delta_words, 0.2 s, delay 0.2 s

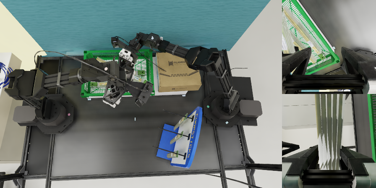R -97 800 373, -48 13 -87, 8 99 10, 27. L -78 707 249, -1 100 0, -47 0 -88, 53. Camera 1032, 0 95 33, 100 0 0

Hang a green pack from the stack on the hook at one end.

R tipaway 0 close 3 L right 35 down 15 away 43 tipright 1 open 1
